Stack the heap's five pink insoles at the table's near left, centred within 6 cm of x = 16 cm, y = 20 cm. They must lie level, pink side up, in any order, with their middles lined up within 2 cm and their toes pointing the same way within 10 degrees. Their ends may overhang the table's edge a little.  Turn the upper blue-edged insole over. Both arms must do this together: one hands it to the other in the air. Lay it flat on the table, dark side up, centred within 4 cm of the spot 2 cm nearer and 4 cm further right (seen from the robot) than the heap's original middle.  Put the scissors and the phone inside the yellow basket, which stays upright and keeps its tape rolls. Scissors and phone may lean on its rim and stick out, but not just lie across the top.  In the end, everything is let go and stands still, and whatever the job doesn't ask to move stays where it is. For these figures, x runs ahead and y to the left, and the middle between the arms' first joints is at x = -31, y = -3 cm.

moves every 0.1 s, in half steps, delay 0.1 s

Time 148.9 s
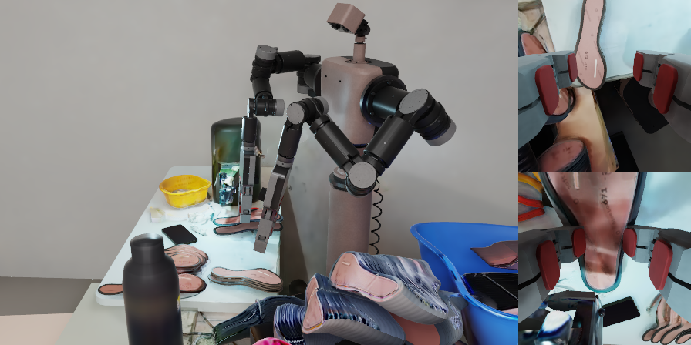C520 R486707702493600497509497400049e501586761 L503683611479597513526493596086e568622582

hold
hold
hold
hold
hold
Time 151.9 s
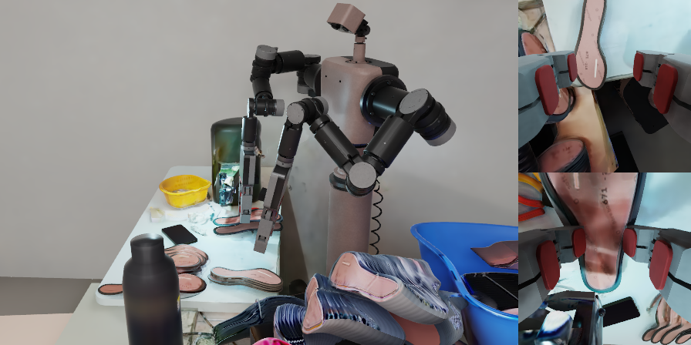C520 R486707702493600497509497400049e501586761 L503683610479597512525493597086e568622582

hold
hold
hold
hold
hold
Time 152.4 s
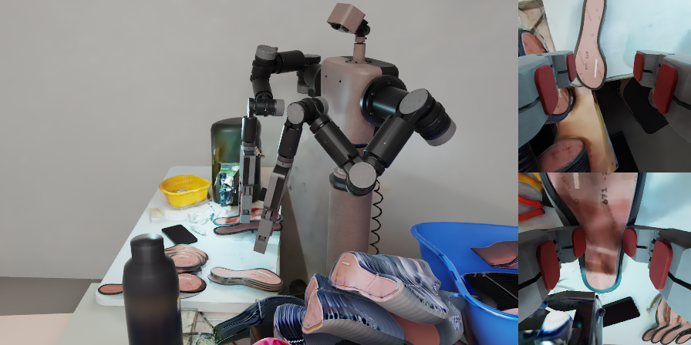C520 R486707702493600497509497400049e501586761 L503683610479597512525493597082e568622582

L500500500500500500505
hold
hold
L498500499500500500505
hold
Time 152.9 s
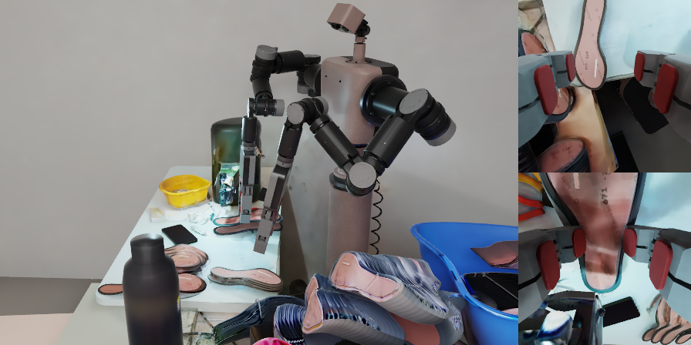C520 R486707702493600497509497400049e501586761 L503683610479597512525493597084e568622582

hold
hold
hold
hold
hold
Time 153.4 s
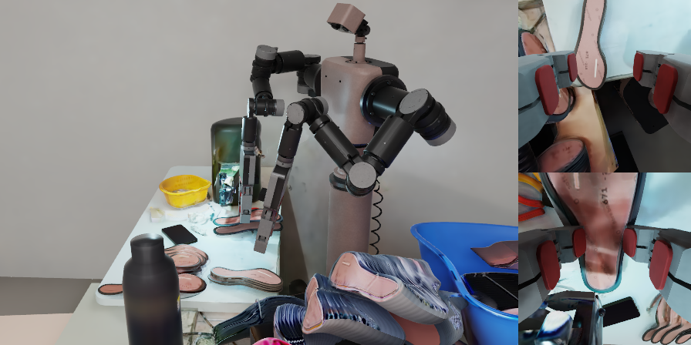C520 R486707702493600497509497400049e501586761 L503683610479597512525493597086e568623582

hold
hold
L500500500500500500505
R515494499499492497500
R530488498497482497500
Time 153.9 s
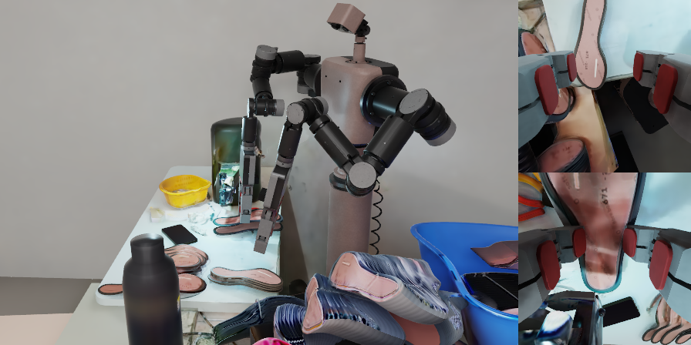C520 R487707702494600497510497401049e501585762 L503683610479597512525493597083e568623582

R542480496497472497500 L500500500500500500506
R553476496496466494500
R550466493493474495500 L499488508508498501500
R539456491491484495500 L498476518519494501500
R527430484486500493500e478464547 L491458531532488499500
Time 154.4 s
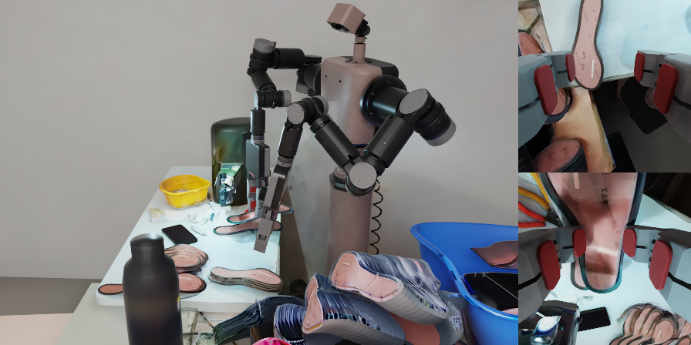C520 R500699700500600490534491406049e498578769 L503681613478596519523486596084e569622582

R516408480479516492500e478452560 L488442538542484501500
R511394476476522491500 L487434542549482501500
R508388479476520491500 L485432546552482502500
R499388474470518489500 L488432549552482502500
R497392473466514488500 L485430546553480500500
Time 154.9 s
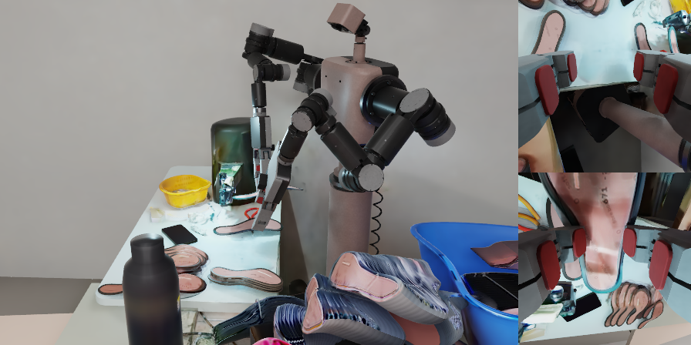C520 R504671694507594467517466407049e493568787 L500664626472578556509445583086e572624580

R489396472462510486500 L487430548553482500500
R481402472458506487500 L487434548551482500500
R478408473454502485500 L488432549553482500500
R473416475453500483500 L489434547551482500500
R468418476453498483500 L489434547551482500500
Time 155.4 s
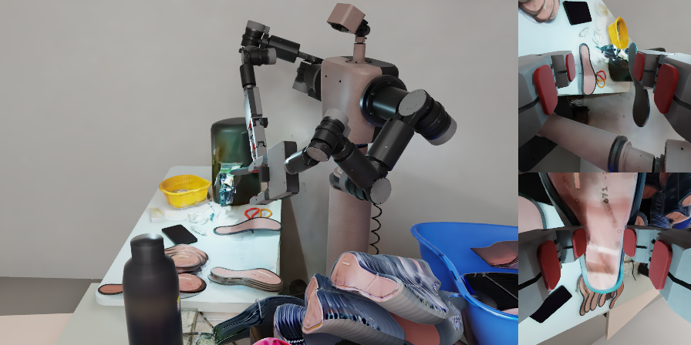C520 R500644686517572432506431428049e489571813 L496645639460544580497411546084e579634586

R472418473453498483500 L488434549553482500500
R472420473453498483500 L490436552553482500500
R472422473452498485500 L490436550553482500500
R477426475455498484500 L491442548549484499500
R477432477459498483500 L491444543545484499500
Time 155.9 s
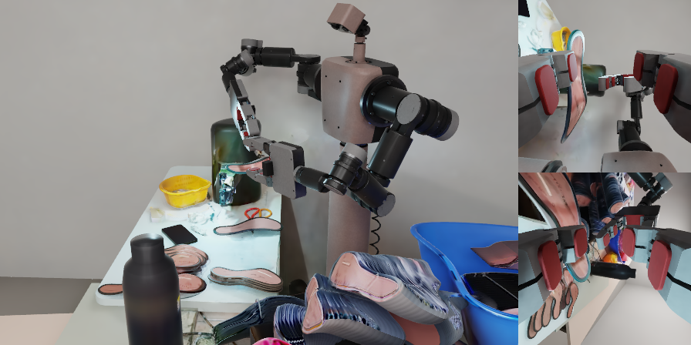C520 R494622678528532409497406466049e488590826 L493627652445502584494400498086e586649603

R483452483471498487500 L495460532532488499500
R491472488482500491500 L498476523522494499500
R496486494492500497500 L498488510510496502500
L501498504
hold
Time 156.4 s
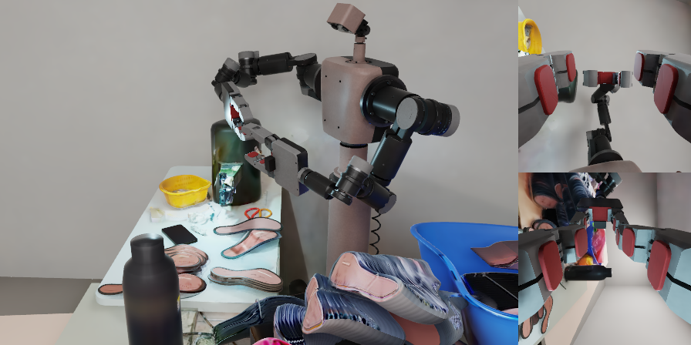C520 R491614675530516406491402481049e488600826 L492621657440487579495402480082e591654618

hold
hold
hold
hold
hold
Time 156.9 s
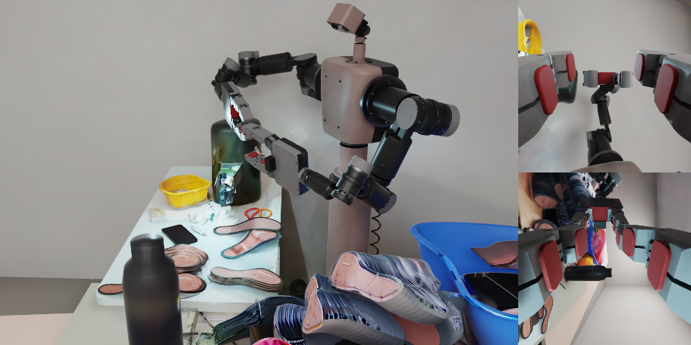C520 R491614675530516406491402481049e488600826 L492621657440487579495402480086e591654618

hold
hold
hold
hold
hold
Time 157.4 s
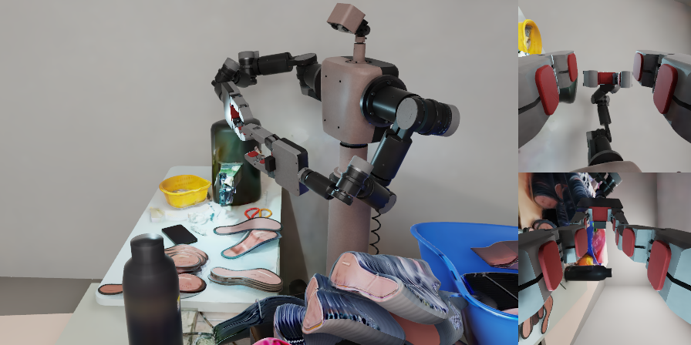C520 R491614675530516406491402481049e488600826 L492621657440487579495402480086e591654618

hold
hold
hold
hold
hold
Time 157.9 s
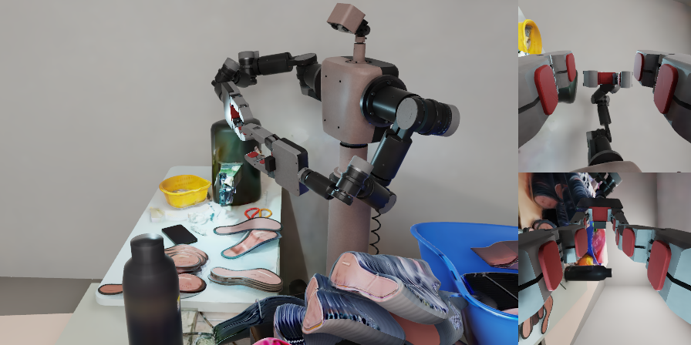C520 R491614675530516406491402481049e488600826 L492621657440487579495402480083e591654618

hold
hold
hold
hold
hold
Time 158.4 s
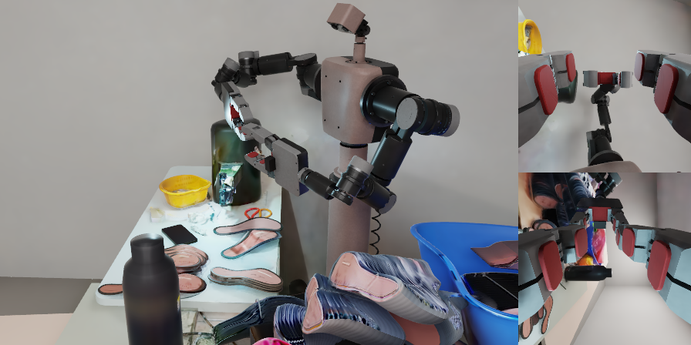C520 R491614675530516406491402481049e488600826 L492621657440487579495402480086e591654618

hold
hold
hold
hold
hold
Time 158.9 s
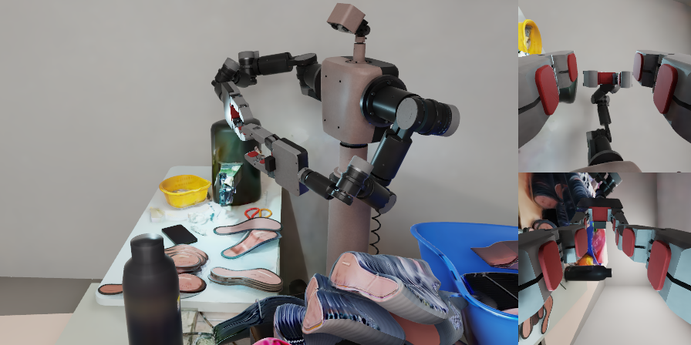C520 R491614675530516406491402481049e488600826 L492621657440487579495402480086e591654618

hold
hold
hold
hold
hold
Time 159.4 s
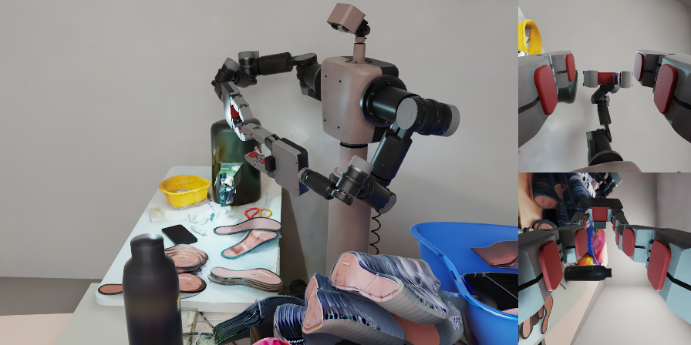C520 R491614675530516406491402481049e488600826 L492621657440487579495402480084e591654618

hold
hold
hold
hold
hold
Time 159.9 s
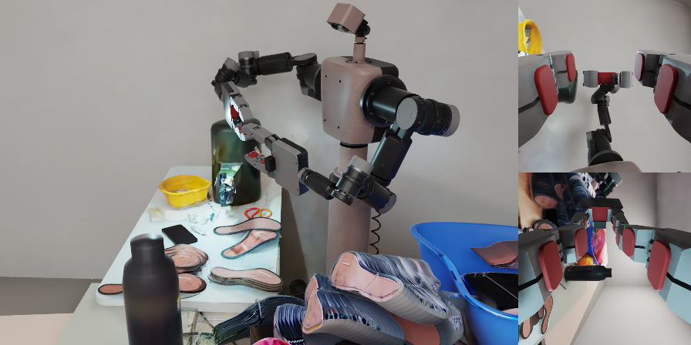C520 R491614675530516406491402481049e488600826 L492621657440487579495402480086e591654618

hold
hold
hold
hold
hold
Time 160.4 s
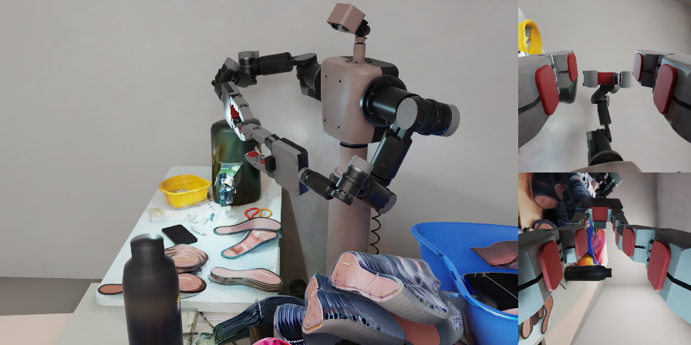C520 R491614675530516406491402481049e488600826 L492621657440487579495402480086e591654618

hold
hold
hold
hold
hold
